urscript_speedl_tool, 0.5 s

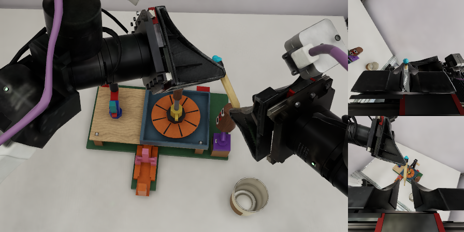R 114 406 218, -53 34 78, 84 3 55, 36. L 70 403 271, 93 14 33, 25 -90 -34, 11. Camera 863, 4 90 44, 100 -4 0

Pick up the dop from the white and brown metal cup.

speedl(in_tool([0.000, 0.000, 0.000, 0.00, 0.00, 0.00]), a=5) # right
rq_move(158) # right
speedl(in_tool([0.001, -0.001, 0.000, 0.00, 0.00, -0.01]), a=5) # left
rq_move(255) # left
